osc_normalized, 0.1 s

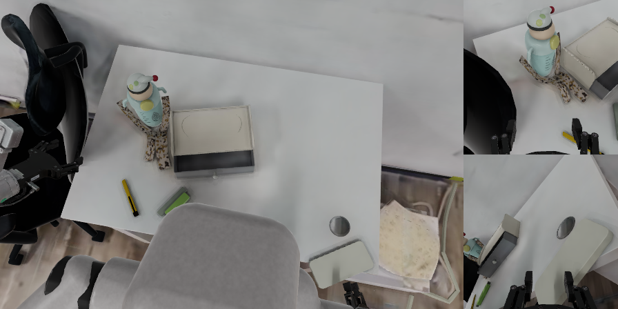R 77 -304 57, 93 33 -17, 7 -61 -79, 40. L 258 426 237, 73 -33 -60, -41 -91 0, 70. Camera 46 -2 1001, 34 6 -94, 16 -99 0

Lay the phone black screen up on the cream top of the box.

[-0.007, -0.008, -0.047, 0.163, -0.020, -0.111, -0.08, 0.000, 0.000, 0.000, 0.000, 0.000, 0.000, -1.00]
